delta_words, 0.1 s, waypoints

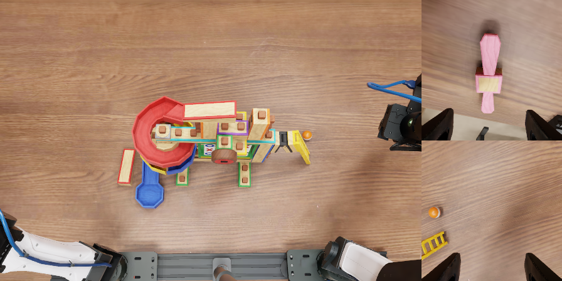R 394 690 249, 9 95 28, 95 0 -31, 49. L -505 825 73, 9 97 -23, 94 -1 34, 55. Camera 910, 2 95 31, 100 -2 0

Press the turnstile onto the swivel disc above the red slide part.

R left 1 tipaway 0 open 1 L left 2 down 11 near 8 tipnear 1 cw 2 open 1
